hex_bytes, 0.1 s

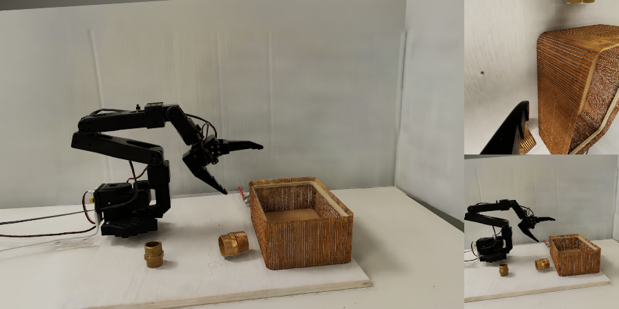R -12 196 645, 51 86 5, 86 -51 8, 88. Camera 272, -1 22 98, 100 6 0

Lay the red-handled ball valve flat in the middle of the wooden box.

89186882E8938507B98AD
